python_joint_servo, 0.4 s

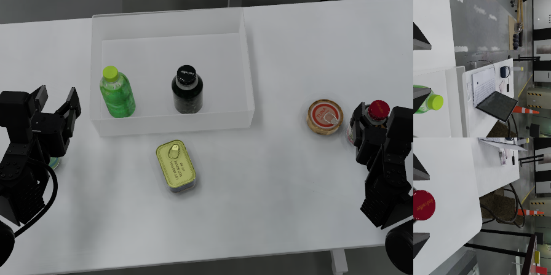R joints -15 -53 44 -91 -67 -4 -40, 561 -392 130, 89 -26 -37, -28 -96 0, 65. L joints -14 37 -24 -109 51 33 29, 590 202 214, 92 -14 -37, -14 -99 1, 47. Camera 156 -32 992, 40 -3 -92, -6 -100 0
right.servo_j([-0.259, -0.933, 0.769, -1.597, -1.167, -0.069, -0.690])
right.gripper.move(0.065)
left.servo_j([-0.243, 0.647, -0.416, -1.906, 0.883, 0.574, 0.501])
left.gripper.move(0.047)

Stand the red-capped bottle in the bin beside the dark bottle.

right.servo_j([-0.266, -0.926, 0.770, -1.587, -1.166, -0.066, -0.686])
right.gripper.move(0.022)
left.gripper.move(0.048)
